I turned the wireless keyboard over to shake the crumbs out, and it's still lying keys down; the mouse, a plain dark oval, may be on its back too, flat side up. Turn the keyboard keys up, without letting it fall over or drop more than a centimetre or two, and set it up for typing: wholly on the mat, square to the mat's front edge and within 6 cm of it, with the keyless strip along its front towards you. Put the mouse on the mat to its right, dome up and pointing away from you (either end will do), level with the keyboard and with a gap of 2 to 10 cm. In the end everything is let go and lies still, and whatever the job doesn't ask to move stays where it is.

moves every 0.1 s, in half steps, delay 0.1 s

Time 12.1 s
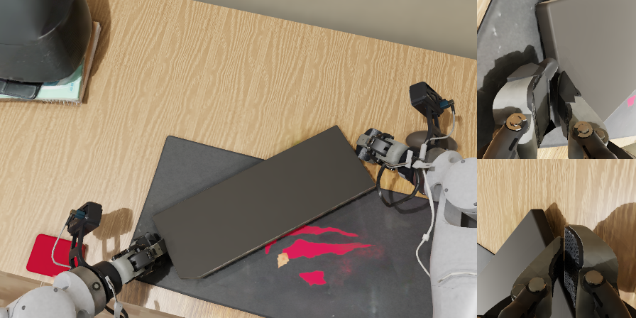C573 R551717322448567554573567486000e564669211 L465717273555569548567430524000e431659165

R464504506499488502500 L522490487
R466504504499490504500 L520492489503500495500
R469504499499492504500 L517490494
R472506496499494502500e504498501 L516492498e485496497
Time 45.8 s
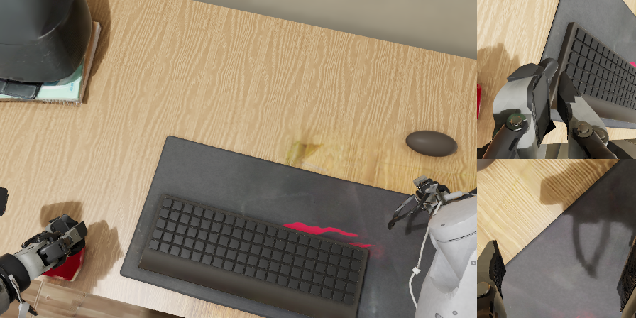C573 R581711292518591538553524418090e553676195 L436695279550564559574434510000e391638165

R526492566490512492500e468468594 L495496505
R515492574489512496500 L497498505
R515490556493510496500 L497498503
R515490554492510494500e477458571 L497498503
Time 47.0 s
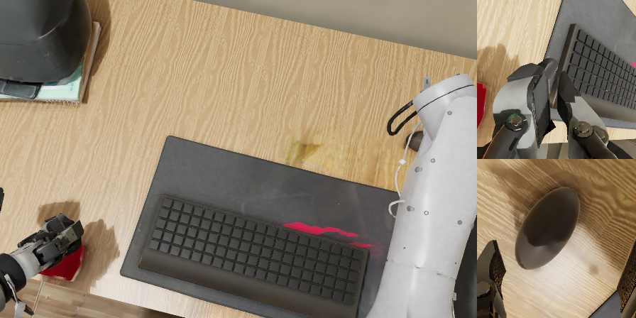C573 R590711316535592516538502408090e546655231 L435695279549564559574434510000e392638164

R500498516
R502498516500502498500
R503500514499504496500e492474520
R501500514e493472522
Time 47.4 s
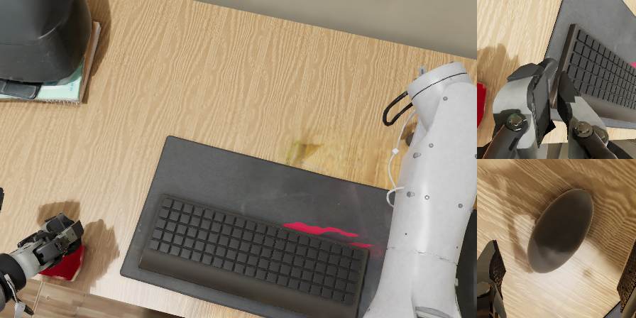C573 R590711319537592514536500407090e547652234 L435695279549564559574434510000e392638164

R491500512
R496498507
R499498504
R499498504
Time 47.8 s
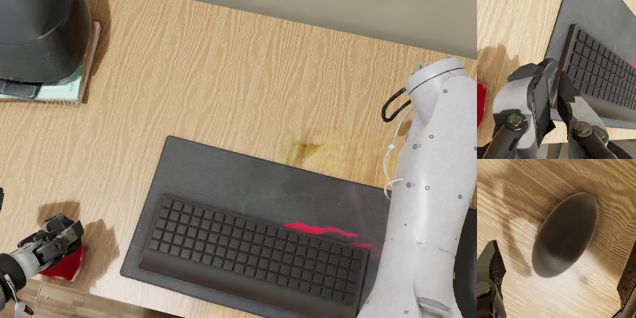C573 R590712320537592514535499406090e546649236 L435695279549564559574434510000e392638164

R501496504
R500496502
hold
hold
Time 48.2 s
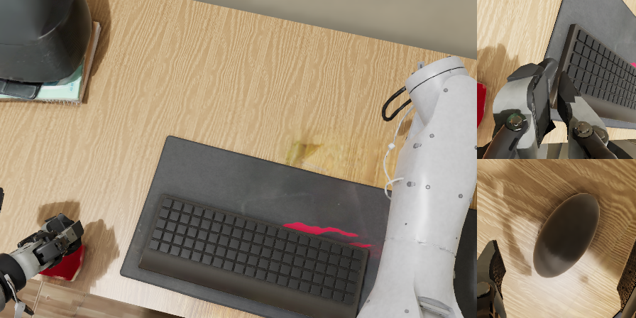C573 R590711321537592514535500406090e546649236 L435695279549564559574434510000e392638164

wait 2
R501520498
R501540496
R500536492
R503528493
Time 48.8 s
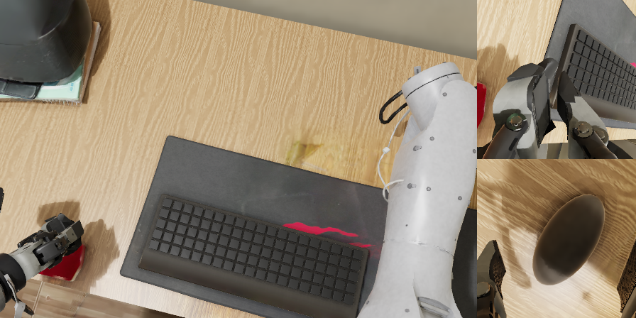C573 R589715321537592515536500407090e546649236 L435695279549564559574434510000e392638164

R505526497
R503520495
R503512497
R502510500e497490507
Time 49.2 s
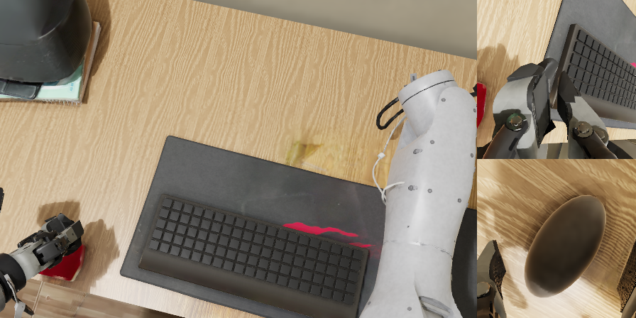C573 R590720320537592514535500406090e546649236 L435695279549564559574434510000e392638164

R502506500498500499492e497490507
R494502501499500502492
R498500500500500500484
R502500500500500500484
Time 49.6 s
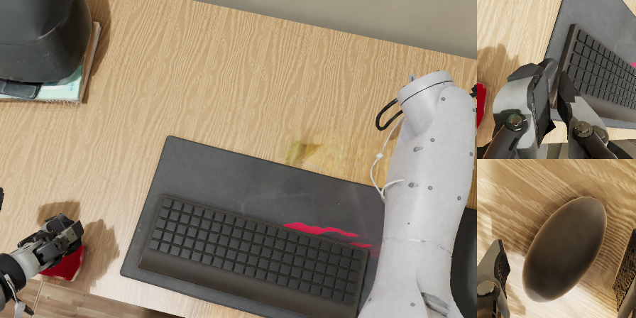C573 R590721320537592513535499407081e546648237 L435695279549564559574434510000e392638164

R500500500500500500484
R500500500500500500484
R500500500500500500484
R500500500500500500484
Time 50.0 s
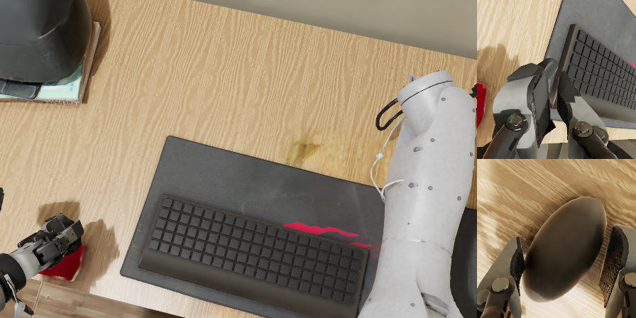C573 R590721320537592513535499407058e546648237 L435695279549564559574434510000e392638164

R502500500500500500484
R500500498500500500484
R500500498500500500484
R500502500500500500492
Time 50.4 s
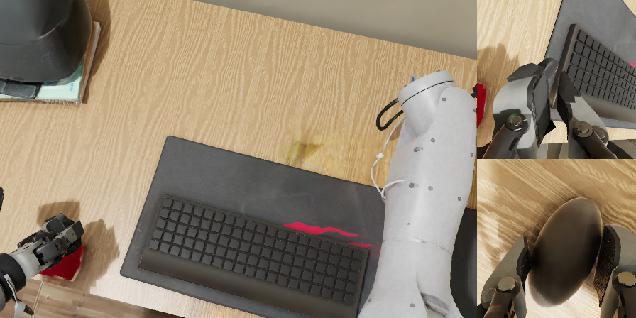C573 R590721320537592514535499406050e546648237 L435695279549564559574434510000e392638164

R500502500500500500492
R500490500500500500492
R500480500
R500472502
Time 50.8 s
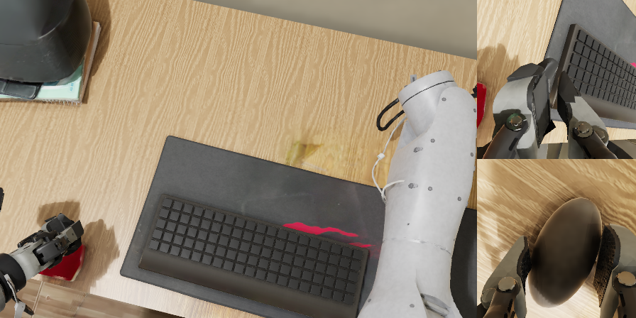C573 R590720320537592513535499406050e546649237 L435695279549564559574434510000e392638164

R499472504
R499484504
R501492504
R500494502
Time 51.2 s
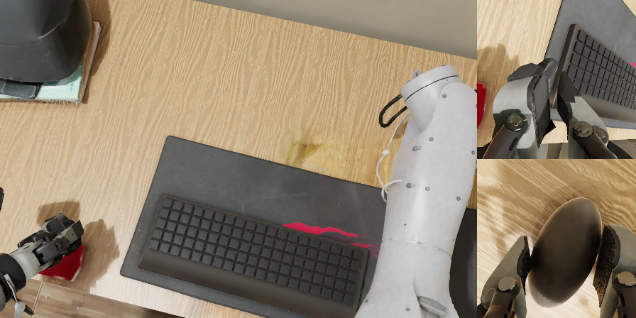C573 R590716320537592513535499406050e545649236 L435695279549564559574434510000e392638164

R500496502
R500496502
R501496504
hold
hold
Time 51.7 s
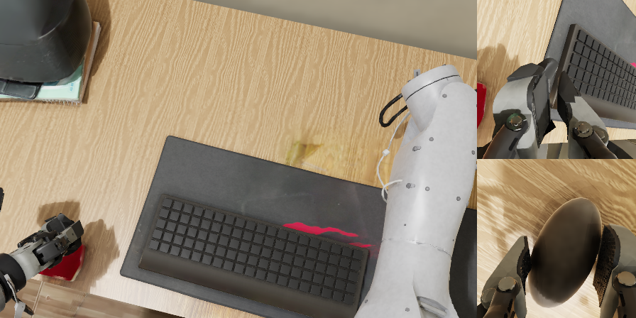C573 R590716320537592513535499406050e545649236 L435695279549564559574434510000e392638164

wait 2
R501498498502492500490
R503496495502484500490
R506496490506476501490
R506494488508468500490
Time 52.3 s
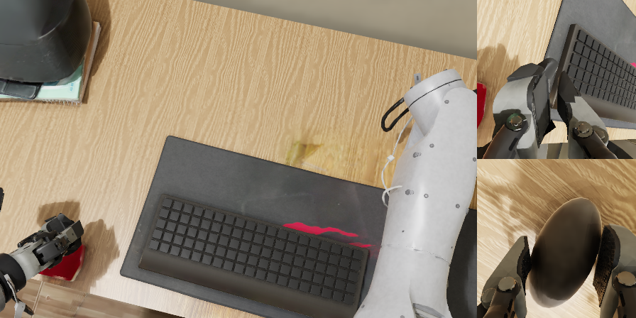C573 R590715320536591519544501410050e544652234 L435695279549564559574434510000e392638164

R508496482508466498490
R508496480507466496490
R509496477509466494490e521552442
R511496475509466494490e533552439
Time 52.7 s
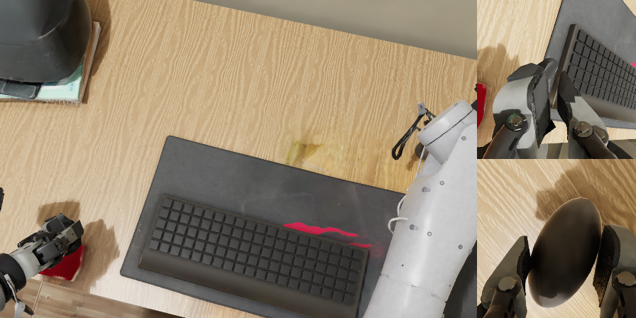C573 R591713318529589534566506425050e542660225 L435695279549564559574434510000e392638164

R517498465506466488490
R512496464506466490490
R506496462504466491490
R509498457504466489490e528532436
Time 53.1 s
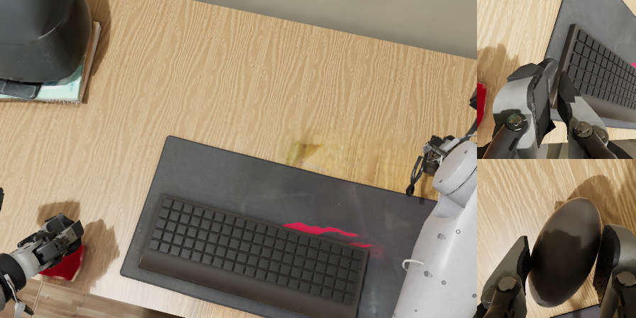C573 R592712313523586546584506446050e546669213 L435695279549564559574434510000e392638164

R503498450504466489490e529532430
R505500441501466487490
R495502433500466490490
R491504426500468490490
